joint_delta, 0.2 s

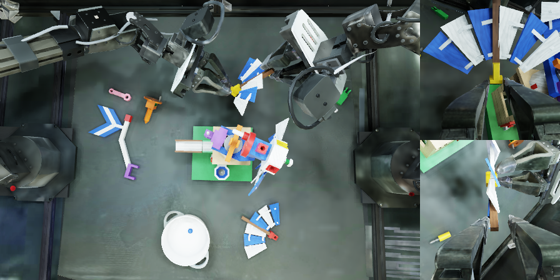R joints -38 -13 22 28 52 -110, 180 -106 227, 1 61 -79, 47 70 54, 21. L joints 39 19 15 94 -57 -95, 164 -28 159, -38 -85 -36, -85 18 49, 15. Camera 2 -4 694, 9 2 -100, 1 -100 -2

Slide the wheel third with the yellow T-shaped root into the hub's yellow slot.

R502504509503493497501 L500500500500500500485
